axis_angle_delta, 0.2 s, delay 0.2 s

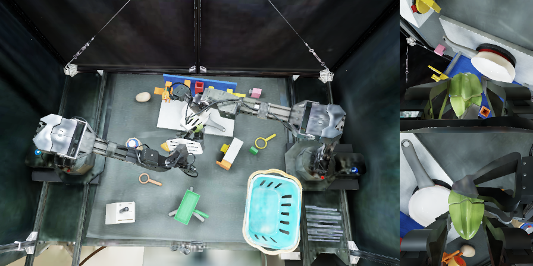R 127 6 148, -1 21 -98, -76 64 15, 39. L 109 -8 122, 71 -47 -53, 18 84 -51, 44. Camera -192 -20 1043, 30 0 -95, 3 -100 1

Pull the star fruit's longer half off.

right position: 1.2 -0.6 2.0; rotation: -0.18 0.58 -0.80 1.2; gripper: 0.0
left position: -0.5 -0.3 -1.1; rotation: -0.53 0.58 0.62 5.5; gripper: 0.0
